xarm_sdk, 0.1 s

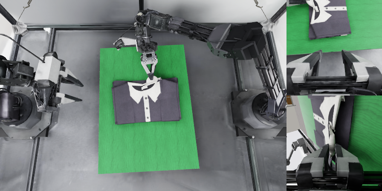R 126 -35 121, -79 -12 -61, 61 1 -79, 11. L 26 192 235, 0 -64 -77, -100 1 0, 41. Camera -156 -7 799, 29 0 -96, 0 -100 0
right.set_servo_cartesian([125.6, -34.8, 121.3, -127.5, 3.5, 95.8])
right.set_gripper_position(136)
left.set_servo_cartesian([26.1, 191.9, 235.4, -179.8, -39.9, -90.6])
left.set_gripper_position(501)

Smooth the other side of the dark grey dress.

right.set_servo_cartesian([123.8, -34.2, 127.1, -126.9, 2.6, 96.2])
right.set_gripper_position(0)
left.set_servo_cartesian([26.0, 191.9, 235.5, -179.8, -40.0, -90.6])
left.set_gripper_position(509)
